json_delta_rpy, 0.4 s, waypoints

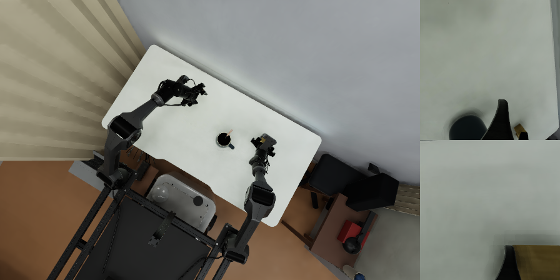R 526 -245 46, 68 -6 -73, -10 -100 0, 58. L 524 170 191, 33 -36 -87, 82 -35 46, 59. Camera 277 -26 1189, 8 5 -100, 50 -87 0

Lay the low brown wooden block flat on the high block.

{"right": {"position": {"x": 0.8, "y": -0.4, "z": 0.1}, "rotation": {"roll": 0.1, "pitch": -0.1, "yaw": -0.2}, "grip": 0.48}, "left": {"position": {"x": -0.2, "y": -0.1, "z": -0.3}, "rotation": {"roll": -0.1, "pitch": 0.0, "yaw": 0.1}, "grip": 0.60}}
